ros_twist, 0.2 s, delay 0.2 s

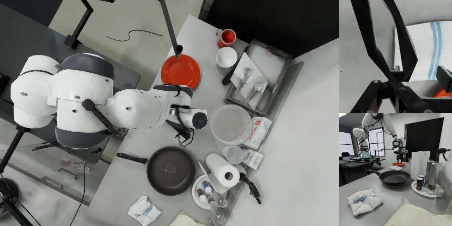R 507 193 108, -17 5 -98, -94 27 18, 60. Camera 454 127 1080, -2 3 -100, 89 46 0

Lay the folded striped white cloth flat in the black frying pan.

twist: {linear: {x: 0.002, y: 0.004, z: -0.082}, angular: {x: 0.00, y: 0.00, z: 0.00}}
gripper: {position: 0.061}
